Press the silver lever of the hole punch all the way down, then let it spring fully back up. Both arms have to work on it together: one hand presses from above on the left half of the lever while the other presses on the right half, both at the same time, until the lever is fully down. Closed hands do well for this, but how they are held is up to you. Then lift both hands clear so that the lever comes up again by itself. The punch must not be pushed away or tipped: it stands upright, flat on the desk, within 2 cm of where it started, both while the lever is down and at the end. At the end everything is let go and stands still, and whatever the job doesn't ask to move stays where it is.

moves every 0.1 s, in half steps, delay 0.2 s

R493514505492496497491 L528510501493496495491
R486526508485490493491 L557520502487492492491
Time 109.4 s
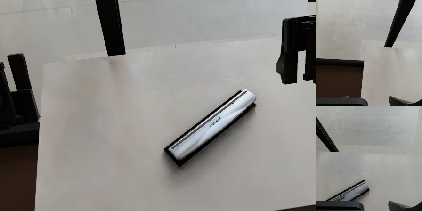C562 R560621335487568572598500518073 L437621315487568572598498519073

R486530508483490493500 L557522502485490491495
R485550505473488489490 L563538497478486488491
R482564497468484486485 L560554492468480486485
R478570496462482483500 L569564488464476486495
R484564489466484486505 L555556485468480488506
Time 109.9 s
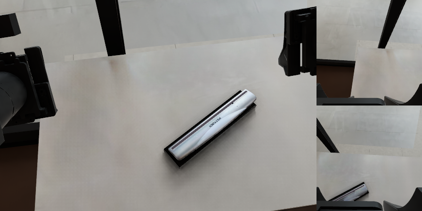C562 R559622339487570570598498521045 L449621318490570571598493520043

R484564485466484486484 L552556483467478490485
R485564481464484486487 L553556485467476490485
R482568485462480485500 L567560487465476490500
R485562483466484486500 L556556483469482493505
R487566480464482486484 L552556483469480493485
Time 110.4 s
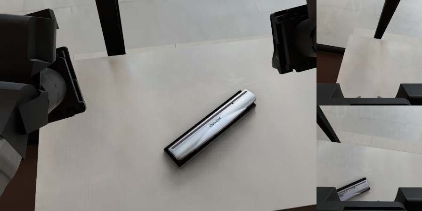C562 R556629342486579559596495529038 L464627319492579561595488528037

R486566477462482485486 L554556483469478493485
R483568483460480485500 L567560487467478490500
R487562480464484488505 L555556485471484493505
R488564476464482488485 L554558483469482493486
R488564474462482487488 L556558483469480493486
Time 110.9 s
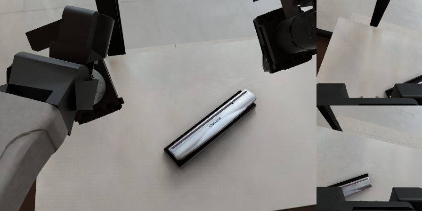C562 R553637344488587547593493537022 L477634319495586550592484536023

R486568477460480485500 L573562486467480490500
R486562475464482488505 L560558482469486493505
R489564470462482487489 L559562478469484491491
R491562470462482487492 L561562478467484490491
R488564476460480487500 L576568481466484488500
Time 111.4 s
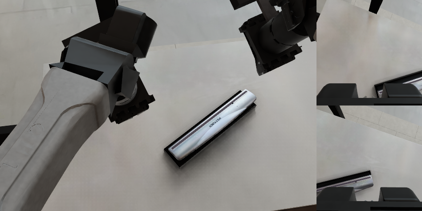C562 R551644344490593535589493545000 L488640320496591541588484545000

R491558472464482488500 L564562481469488491500
R491562468462482487500 L563566476468486488500
R494560466462482487500 L559564478468484488500
R491560472462482487500 L562564480468484488500
R493558470464484488500 L561564478469488491500
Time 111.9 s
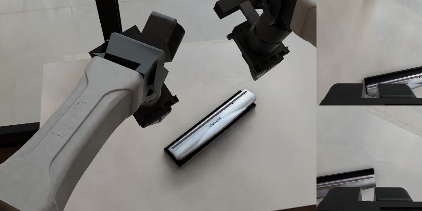C562 R550650346493597522585494552000 L500648321501595530583482553000

R496546465467486490500 L541552475472492495500
R498540465471488491500 L531546475474492496500
R500536467473488491500 L526542478476492496500
R497538471473490491500 L526544478476492498500
R497540469473490491500 L525546476476494498500
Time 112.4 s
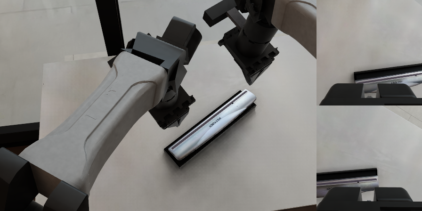C562 R548655346496599513582496557000 L509654321505597523579481559000

R500540467473490491500 L523546474478496500500
R502536468475490492500 L519544473478496500500
R501534470475492492500 L518542477480496501500
R499534471477492492500 L518542477480496501500
R499534471477492492500 L516540476480496501500
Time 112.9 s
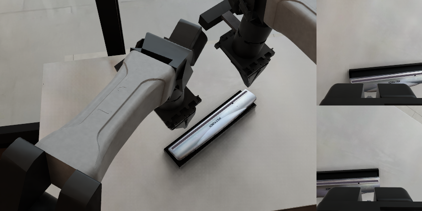C562 R548658346498600508580497560000 L512657321508598520577482562000

R499532469477492492500 L512536476482498501500
R501528470479494492500 L508534477483498503500
R503526470481494493500 L504532476483498503500
R503526470481494493500 L504532476483500503500
R503526470481494495500 L502532476483500503500
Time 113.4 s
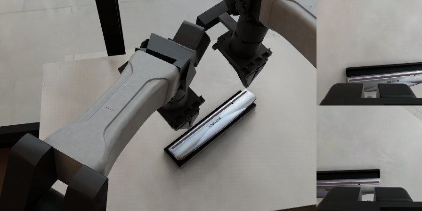C562 R548659346498600506579498561000 L514658321509598518576482563000

R503526470481494495500 L502532476485500504500
R503526470481494495500 L502532476485500505500
R503526472481496493500 L502532478485500505500
R503526472483496493500 L502532478485500505500
R503526472483496495500 L500532478485500505500
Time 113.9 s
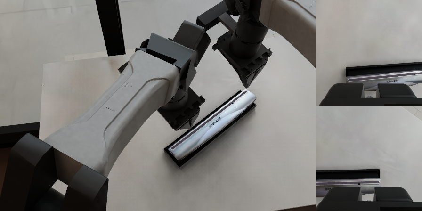C562 R548658346498600506579498561000 L514658321509598518576481563000

R501526472483496495500 L500532478485500505500
R501526472483496495500 L500534478483500505500
R503526472483496495500 L500534478483500505500
R503526472483496493500 L500534476485500505500
R503526472483496493500 L500534476483500505500
R503526472483496495500 L498534475483500505500
R501526472483496495500 L498534475483500505500
R501526472483496495500 L500532476483500505500
R503526472483496493500 L500534476483500505500
R503526472483496493500 L500534476485500505500
R503526472483496495500 L498534475483500505500
R501526472483496495500 L498534475483500505500
R501526472483496495500 L498534475483500505500
R503526472483496495500 L498534475483500505500
R503526472483496493500 L498534475485500505500
R503526472483496493500 L500530478485500504500
R503526472483496495500 L501518482489500502500
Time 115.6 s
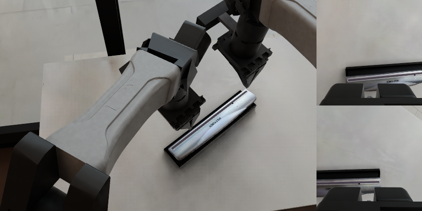C562 R548658346498600506579498561000 L514660320508598515576484563000

R501526472483496495500 L500510486494498501500
R501526472483496495500 L500510488494498501500
R503526472483496495500 L500510488
R501534472483492493500 L502518486494496501500
R501542474483490493500 L503526482494494501500
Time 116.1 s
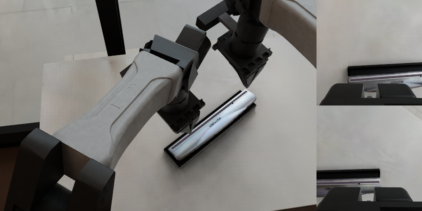C562 R548658346498600506579498561000 L514661320508599513575485564000

R498554475483486493500 L505538481494492501500
R498564475483486493500 L506548479494490501500
R498574475483486495500 L505552485494490501500
R500580476483488495500 L506550491496492499500
R500580478483490495500 L505550497
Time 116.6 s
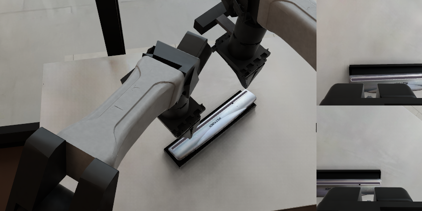C562 R547661345498600505576498564000 L515664317507599511573488567000

R499578480485492495500 L503556494
R499578480487494496500 L501562494
R500580478487494496500 L501564494
R500580478487494496500 L503562494
R500580478487494496500 L503560494
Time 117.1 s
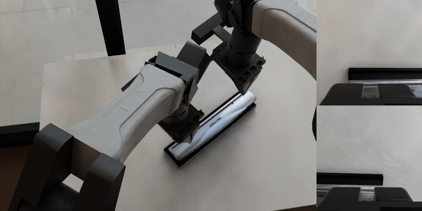C562 R547668345499600504575498566000 L515671317507599511572488569000

R500568478487496496500 L503552494
R500564476487496496500 L503562494
R500560476487496496500 L501568496
R501562474485496495500 L501570496
R501566474485496495500 L500572498
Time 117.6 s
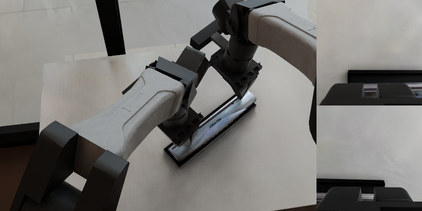C562 R547673346499600505575498566000 L515673317508599510571487569000

R501568474485496495500 L498574498
R501572474487496496500 L498576498
R501574474487496496500 L498580500
R501578474487496496500 L498584500
R501578474487496496500 L498584500
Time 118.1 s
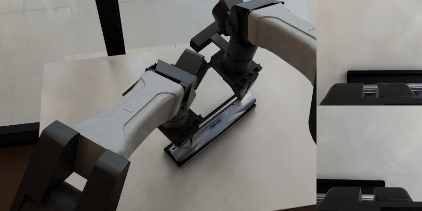C562 R547673345499600504575498566000 L516673317508599510571487569000

R501578474487496496500 L498584500
R501578474487496496500 L498584500
R501578474487496496500 L498584500
R500578476487496496500 L498584500
R500578476487496496500 L498584500
R501578474487496496500 L498584500
R501578474487496496500 L498584500
R501544474487496496500 L498548500
R501508474487496496500 L498512500
R500470476487496496500 L496474497
R500434476487496496500 L496436497
R506406479487496496537 L491406492500498502537
R514394476485496495537 L485386483500498502537
R524402470481496495540 L478382474499500504540
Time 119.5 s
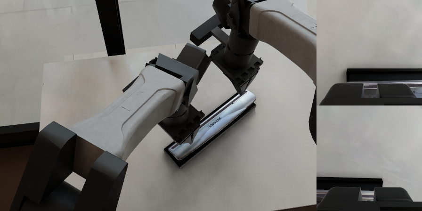C562 R546665348498600506575497566007 L516668318508599511571487569007

R530414467479496492540 L473378469500500502540
R528456458475496492529 L476408474502500502529
R528496454471496491516 L477442478500500502516
R524526453469498491500 L483470483
R519530459471498491500 L486480489
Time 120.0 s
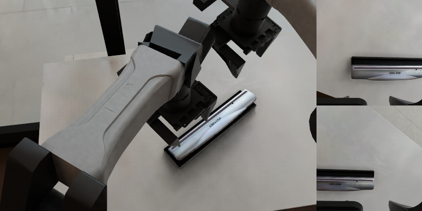C562 R547645350497599510574495567074 L515652316508599510571487569074

R516532468475498492500 L489480492
R513532472477498494500 L492480497
R512530476479498494500 L492480497
R512530476481498495500 L492480497
R512530478481498495500 L492480499
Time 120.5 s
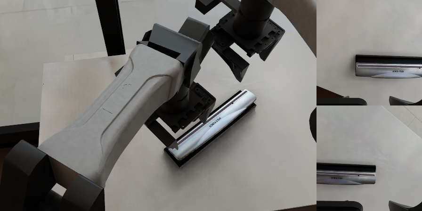C562 R548646348498600507574497568074 L514652314507599508572489569074

R512530478481498495500 L492480499
R512530478481498495500 L492480499
R512530478481500495500 L492480497
R512530478481500495500 L492480497
R510526479483500495500 L494480497
R509522481485498495500 L494480499
R507520481487498496500 L494480499
R507520483487500496500 L494480499
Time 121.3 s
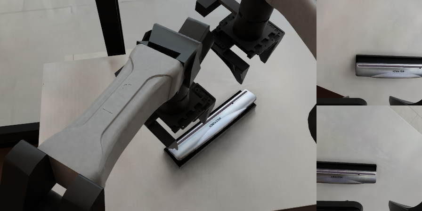C562 R548647347499600504573498568074 L514652314507599508572490569074

R507520483487500496500 L494480499
R507520483487500496500 L494480499
R507520483487500496500 L496480499
R507520483487500496500 L496482499
R507520483487500496500 L496484499
R507518485489500496500 L496484499
R506512489492500499500 L496484499
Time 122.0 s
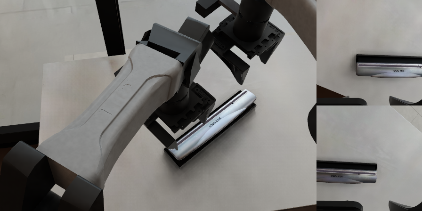C562 R548648347500600502573499568074 L514652314507599508572490569074

R503506492 L496484499
R503504494 L496484499
R503504494 L496484499
R503504494 L496486499
R503504494 L496492499
